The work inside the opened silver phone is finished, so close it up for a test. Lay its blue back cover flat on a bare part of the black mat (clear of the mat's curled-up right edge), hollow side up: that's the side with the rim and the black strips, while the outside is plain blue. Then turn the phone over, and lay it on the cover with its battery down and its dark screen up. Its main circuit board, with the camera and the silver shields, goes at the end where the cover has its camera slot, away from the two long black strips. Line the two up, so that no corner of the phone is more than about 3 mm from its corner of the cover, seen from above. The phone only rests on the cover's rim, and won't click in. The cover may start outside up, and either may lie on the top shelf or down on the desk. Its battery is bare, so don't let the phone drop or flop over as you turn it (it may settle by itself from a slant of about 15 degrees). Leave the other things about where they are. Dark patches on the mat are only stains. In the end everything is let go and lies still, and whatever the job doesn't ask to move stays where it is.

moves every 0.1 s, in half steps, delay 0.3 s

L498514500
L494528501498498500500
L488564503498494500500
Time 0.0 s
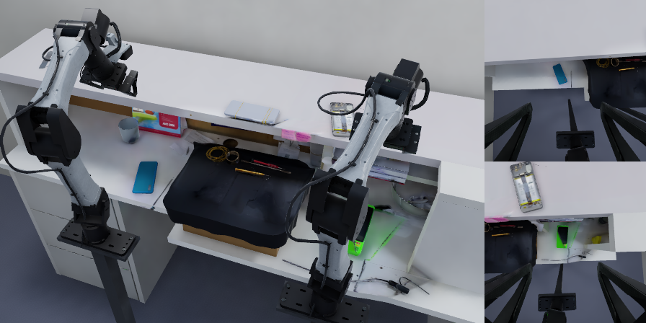C542 R581676456517588544593501464098 L417675515517589542592500462098

L482588504500490500500
L478612501496486500500
L478626501494484501500
L478632505494480501500
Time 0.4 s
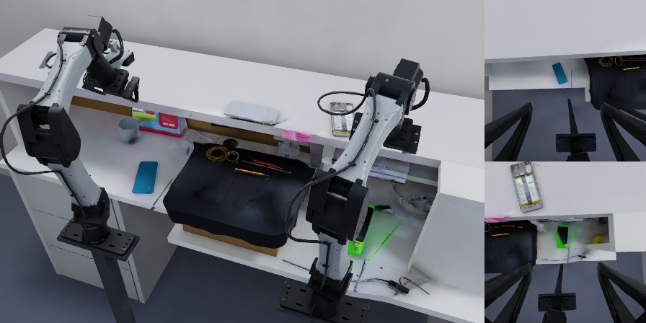C542 R581676456517588544593501464098 L417683517516590541593500462098

L478634505494480501500
L479632507494478501500
L479632508492478501500
L480638514490476501500
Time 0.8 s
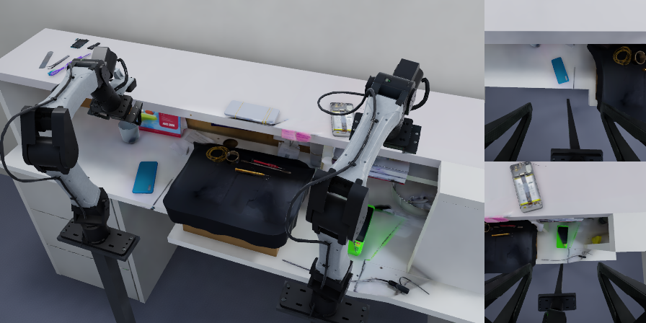C542 R581676456517588544593501464098 L415705519514591539595499468098

L482646516486476502500
L484644522486476504500
L487640528488476503500
L492634537488478503500
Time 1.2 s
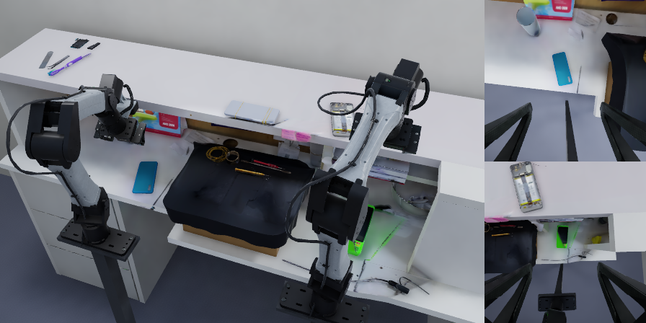C542 R581676456517588544593501464098 L413728522511592539597498477098

L499632542488478501500
L506620552490480501500
L513602563492484501500
L518570568500488502500
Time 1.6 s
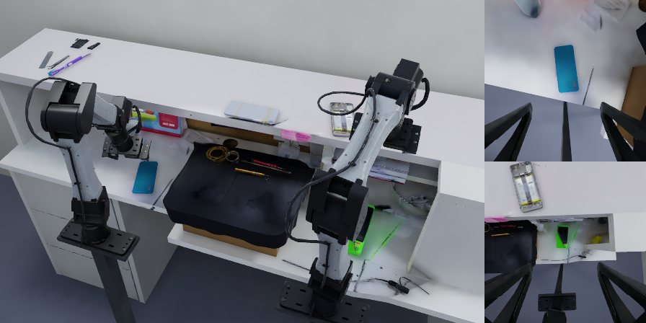C542 R581676456517588544593501464098 L412752529506594535599498488098

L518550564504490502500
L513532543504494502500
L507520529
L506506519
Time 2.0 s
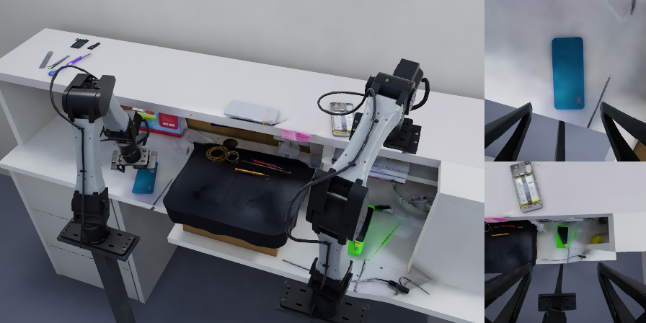C542 R581676456517588544593501464098 L414770537503596529600498495098

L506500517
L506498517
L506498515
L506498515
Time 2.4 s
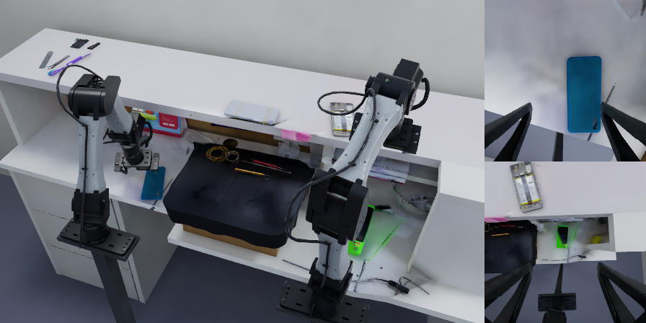C542 R581676456517588544593501464098 L414774539503596529600498497098

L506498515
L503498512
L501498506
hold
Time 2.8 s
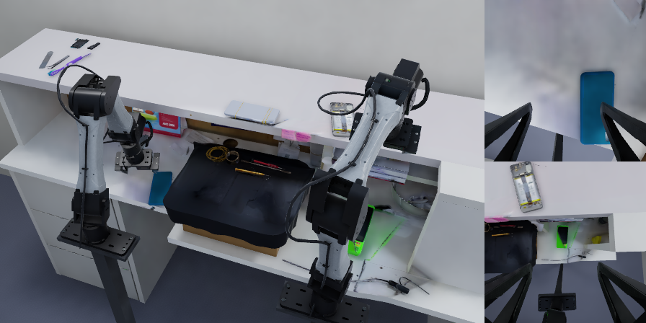C542 R581676456517588544593501464098 L415774540503595530600498497098

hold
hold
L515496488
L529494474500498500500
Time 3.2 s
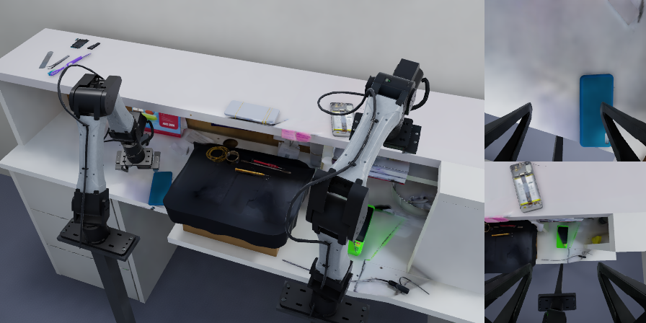C542 R581676456517588544593501464098 L415774541502595531600499497098

L554490447500496500500
L569488421498492500500
L566486426502490500500
L554486443506488497500
L526494463504488498500
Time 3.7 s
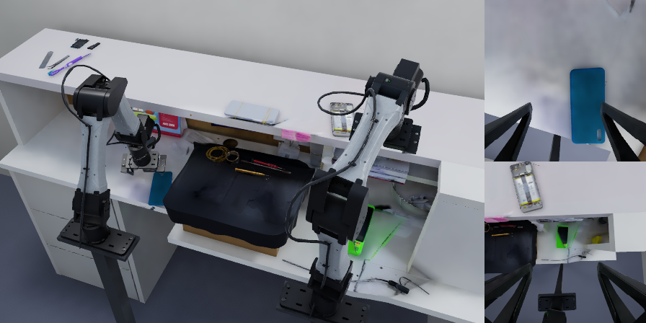C542 R581676456517588544593501464098 L422775536502596529600499496098

L509498475502488500500
L499494490504490500500
L495492491502494500500
L491494489
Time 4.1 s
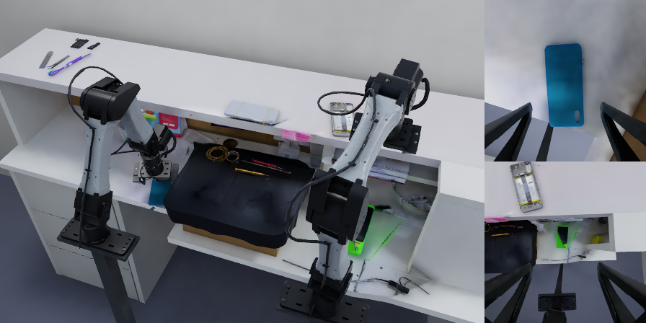C542 R581676456517588544593501464098 L432775527502596529600499498098

L491494489
L491494489
L491494489
L493492493
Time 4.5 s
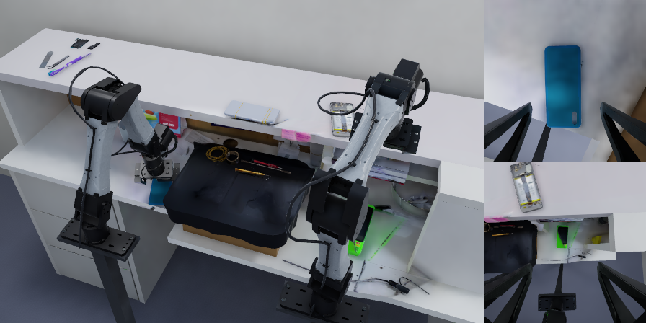C542 R581676456517588544593501464098 L432775528501595531600499500098

L496490498
L498492500
hold
hold
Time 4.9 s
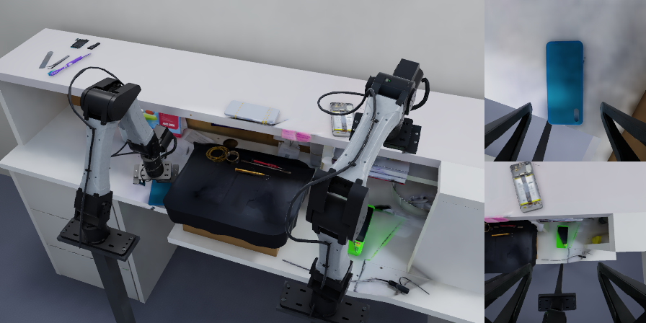C542 R581676456517588544593501464098 L432775526501595530600499500098

hold
hold
hold
hold
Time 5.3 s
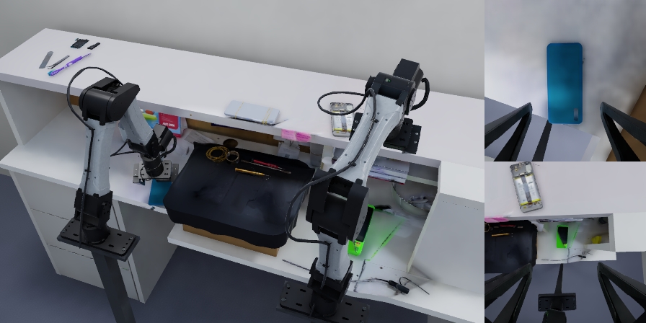C542 R581676456517588544593501464098 L432775526501595530600499501098

L498506502
L499510506
L499524508
L499538512
L497550508
L494554505
L497544508
L497536512
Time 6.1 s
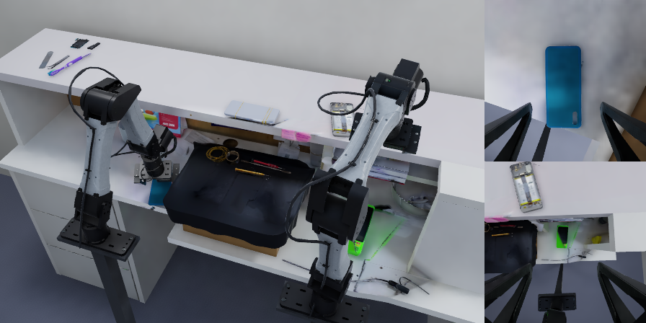C542 R581676456517588544593501464098 L432776527502595532600498501098

L497532510
L497530510
L499526508
L499524508
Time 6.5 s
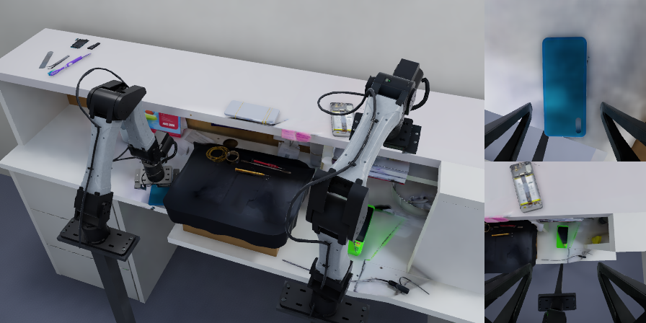C542 R581676456517588544593501464098 L432781527501595531600499501098

L499520508
L499520508
L499518508
L499518506
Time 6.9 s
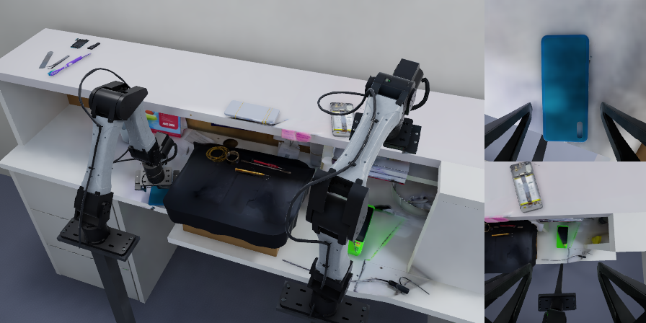C542 R581676456517588544593501464098 L431783527501595531600499501098

L499518506
L499518508
L498514504
L500506502
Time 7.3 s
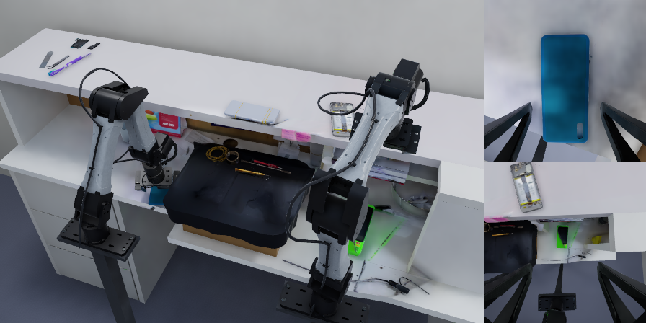C542 R581676456517588544593501464098 L431784527501595531600499501098

hold
hold
hold
hold
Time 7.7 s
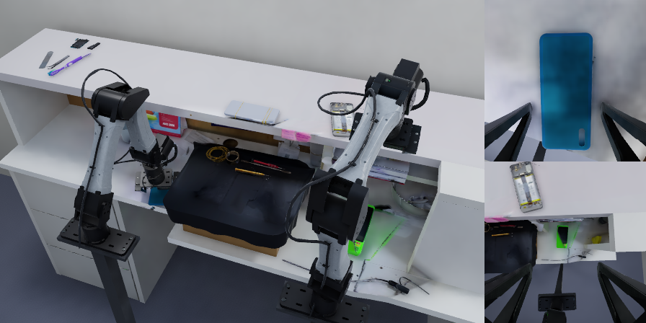C542 R581676456517588544593501464098 L431785528500595530600499501098

hold
L500500500500500500460
L500500500500500500460
L500500500500500500479
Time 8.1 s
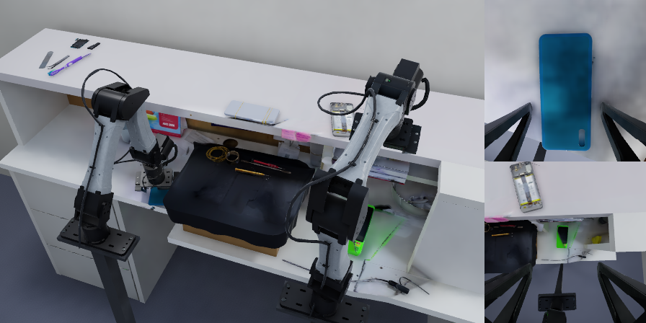C542 R581676456517588544593501464098 L431785528501595531600499501098

L500500500500500500488
L500500500500500500488
L500500500500500500488
R486504504503498506500 L500492500
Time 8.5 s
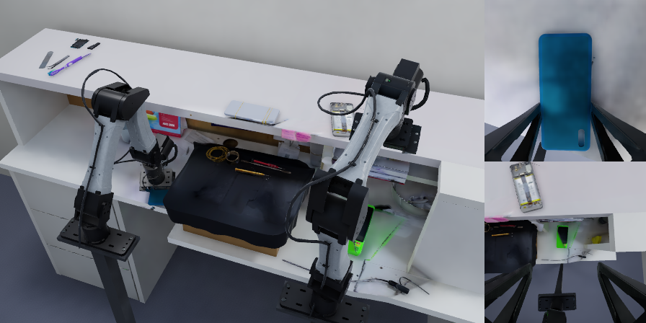C542 R581676456517588544593501464098 L431785528501595530600499501070

R475510507505496511500 L500486500
R446516516513490523500 L499454494501502494490
R420516525520484534500 L499422490501504488490
R403514529527482543500 L495382474505510473490
R395512530530480549500 L496358464508514461490
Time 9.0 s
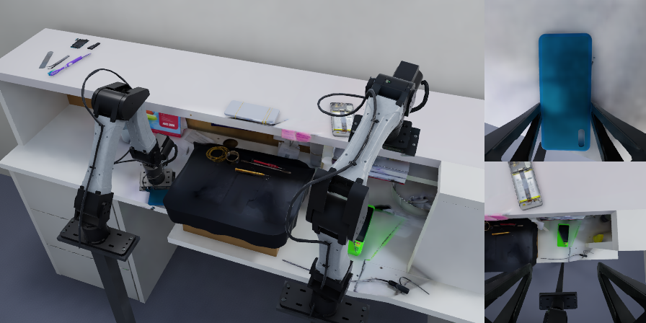C542 R580679456514589543593503464098 L431785528500595530600499501070

R393510529530478551500 L499354440506522451490
R395506528531478555500 L509358424505528443490
R396504526531478555500 L530362414507532435490
R396502524531476557500 L550362412508536431490
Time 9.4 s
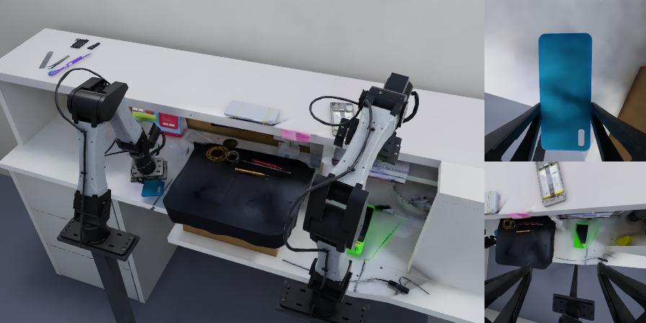C542 R568684460493585552593524473098 L428768523512594531599487499070

R396500522529476557500 L575366415510538426490
R398498520529476559500 L591370417509538422490
R397496518527476559500 L607376419507538421490
R397496512525474560500 L615382418505536421490
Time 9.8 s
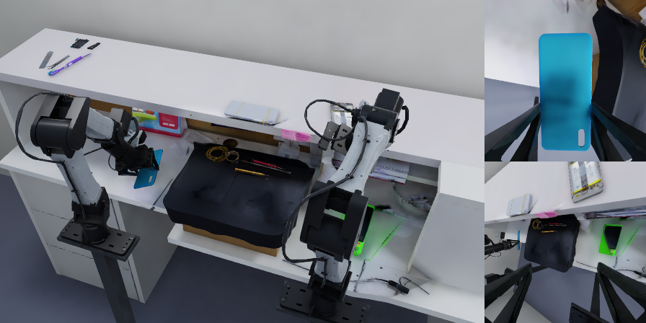C542 R555689465469573561586549486098 L429745511543585530590459489070

R396496510523474560500 L624388419499534422490
R398496506519474562500 L631392414493536420490
R398498502515474563500 L633402412483534423490
R399502500509472563500 L630414406474534429490
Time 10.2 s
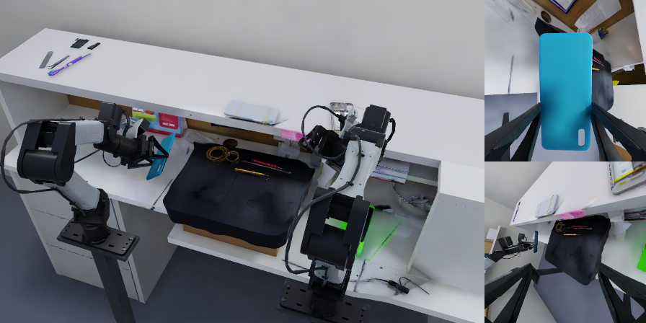C542 R542691471447552567572569505098 L443725503575561527567432469070

R399508498503472564500 L628432407465532438490
R399516500495472563500 L625452413458530447490
R404530505483472560500 L618478428453526459490
R413536512476476555500 L612488445456518469490
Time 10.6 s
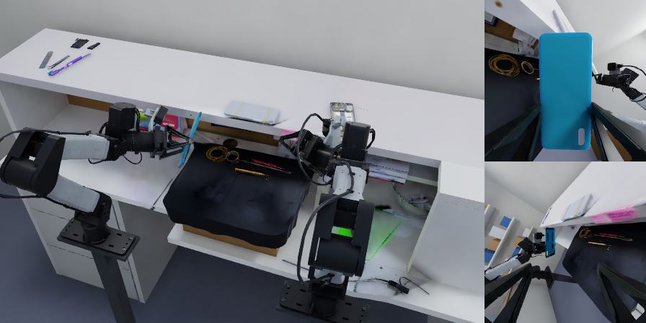C542 R527690476429521567552579531098 L466704494597519514524420446070

R431532516473482543500 L594498463463508480490
R446524520474490533500 L582488478474502483490
R468510520482498520500 L557482491484498488490
R480500516489502511500 L538486496489496493490
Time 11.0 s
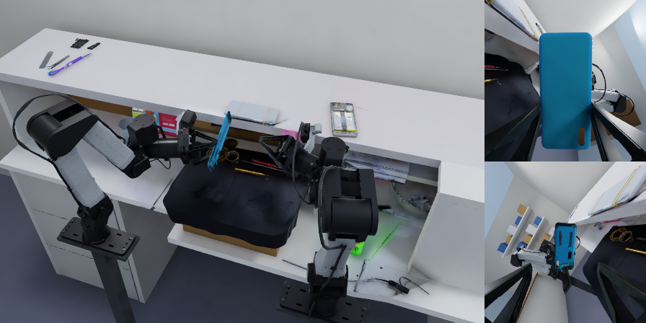C542 R511691477416495554524585546098 L486698481600493493491413452070

R491492513497504506500 L518488498492496497490
R495488511 L510486497496498496490
R497488510 L506488497
R497488508 L506488495
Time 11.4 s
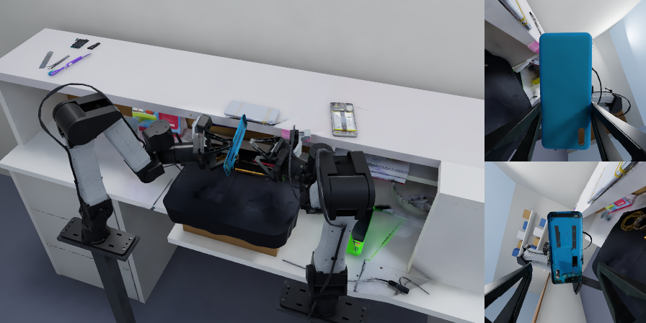C542 R505694478415492552514592537098 L495697479599488493486410459070

R497486506 L505488493
R497486506 L505488493
R497488506 L505490493
R499488506 L502492496
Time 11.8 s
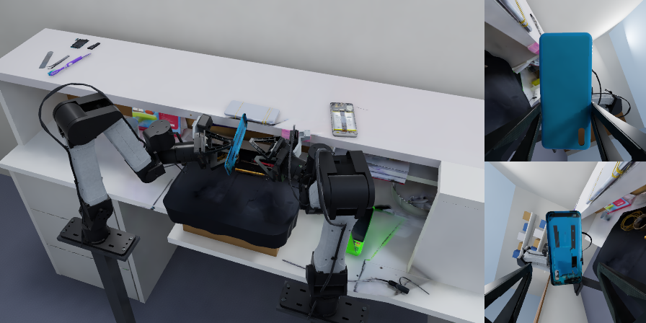C542 R505695479415491553513592536098 L496697480599488494486410460070

R498490504 L500494498
R500494502 L500494498
L500494498
L500494498
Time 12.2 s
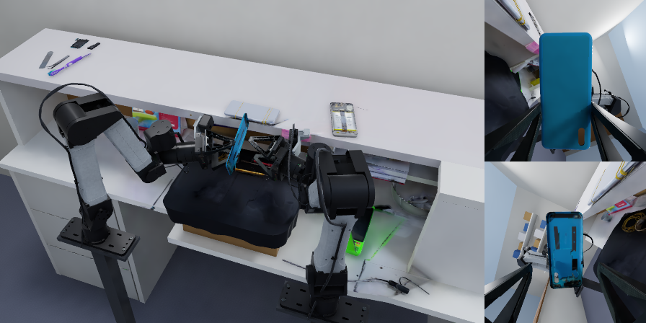C542 R505694479416490553513592538098 L496696479599487494486409461070

L498494498
L500494498
L500498500
hold
hold
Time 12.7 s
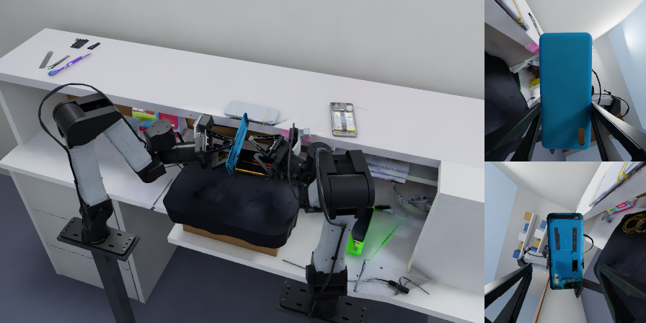C542 R505693480416490553513592538098 L496696479599487494485409461070

hold
R494498505
R489496509
R476496521
R469500528
R467504530
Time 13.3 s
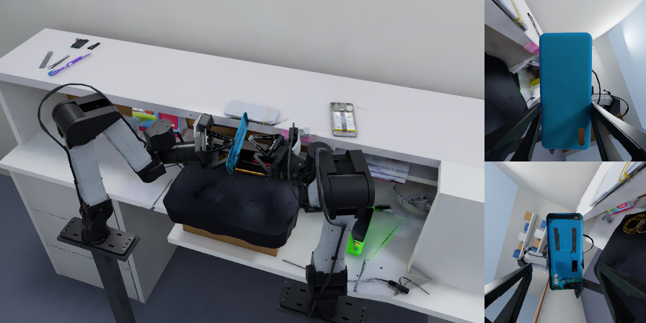C542 R505692480416490553513591539098 L496696479599487494485409461070

R471504530
R479506525
R486506520
R492510515
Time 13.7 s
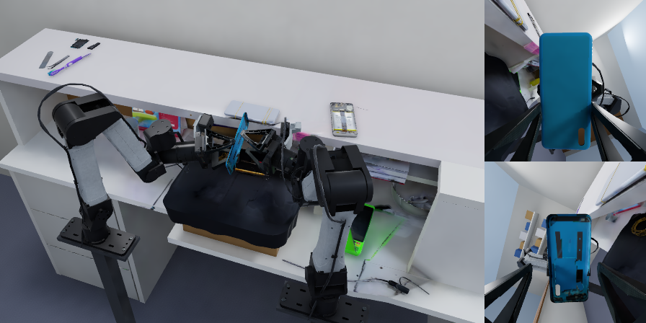C542 R499691483415489551511591539098 L496696479599487494485409461070

R495510511
R497510508
R499510506
R498510504
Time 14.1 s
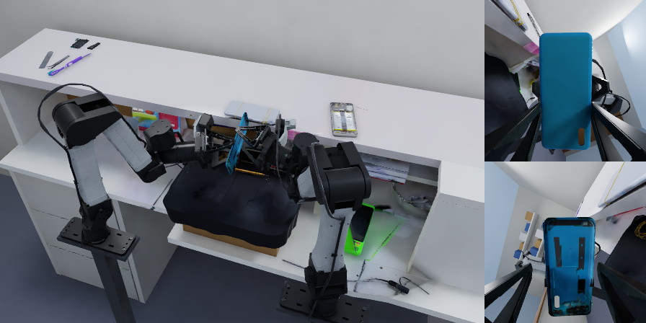C542 R496690486415489552512591539098 L496696479599486494485409460070

R498512502
R498512502
R500510502
R500506502
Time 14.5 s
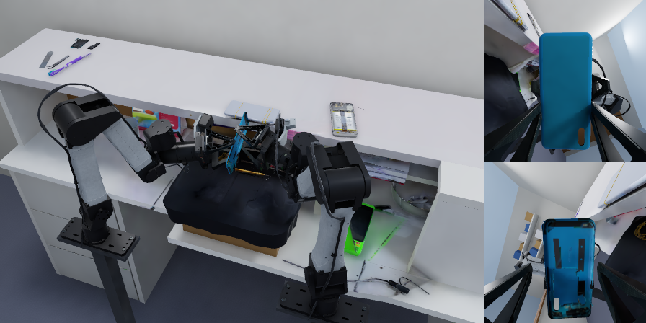C542 R496690486416489552512591539098 L496696479599486494485409460070

hold
hold
hold
hold
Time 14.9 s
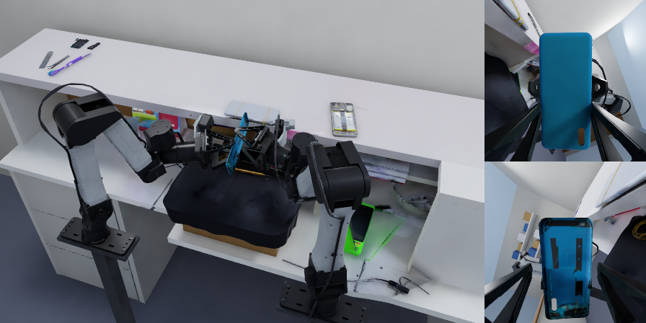C542 R496691486416490553513591539098 L496696479599487494485409461070

R500500500498498500460
R500500500498498500460
R500498500500498500479
R500498498500498500486
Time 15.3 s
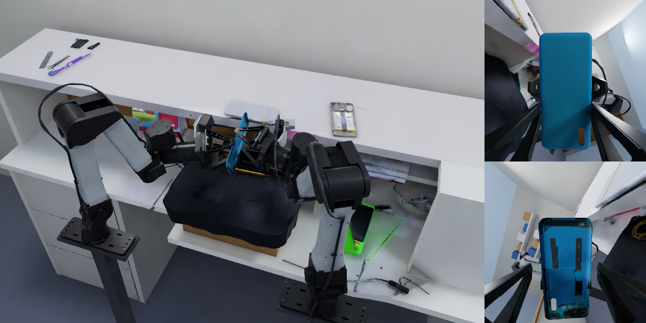C542 R496692486416490553513591538087 L496696479599487494485409461070

R500498498500498500486
R500496498500498500486
L500500500500498500530
L500500500500498500530
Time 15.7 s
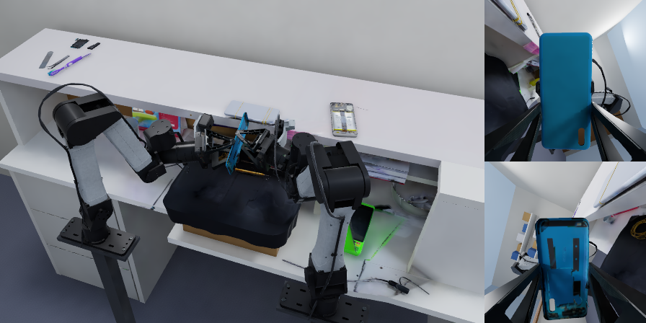C542 R496692487416491553514592538070 L496696479599486494485409460070

L500502500500498500518
hold
hold
hold
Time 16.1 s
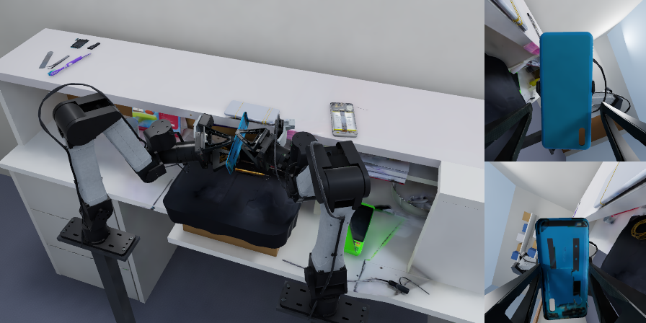C542 R496692487416491553513592538070 L496696479599486494485409460098

R509506493504496496490 L490502499
R517512486505494491490 L480504498
R518530480510484479490 L447504508494502503500
R515546474514476466490 L415504516489502505500
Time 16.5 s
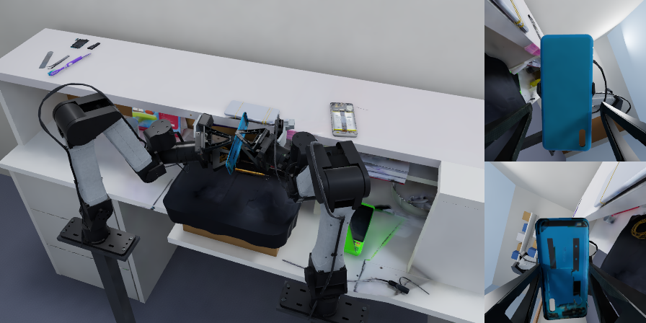C542 R496692487415491552513592538070 L496695479599486495485409460098

R499548474525466453490 L391488535473502509500
R485536478538458447490 L384482540459506513500
R476516485556452445490 L390472545451508512500
R475510491566448446490 L400470542449512510500
